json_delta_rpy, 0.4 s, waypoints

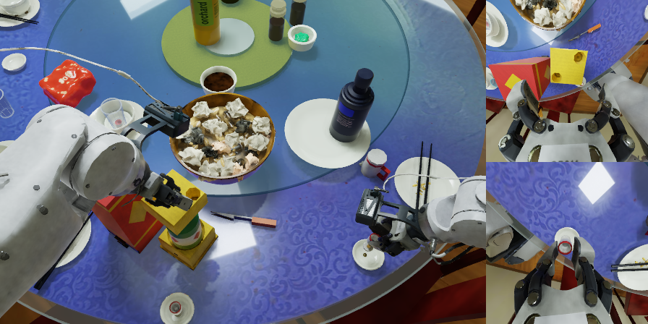R 373 -256 100, 21 40 -89, 80 -59 -8, 25. L 465 159 309, 26 -23 -94, -68 -74 -1, 119. Camera 137 77 900, 51 -9 -85, -18 -98 0

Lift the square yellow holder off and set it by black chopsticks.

{"right": {"position": {"x": -16.4, "y": -20.8, "z": 0.6}, "rotation": {"roll": -2.6, "pitch": -1.7, "yaw": 3.6}, "grip": 0.00}, "left": {"position": {"x": -0.6, "y": -0.7, "z": -0.6}, "rotation": {"roll": 0.0, "pitch": 0.1, "yaw": 0.0}, "grip": 0.95}}
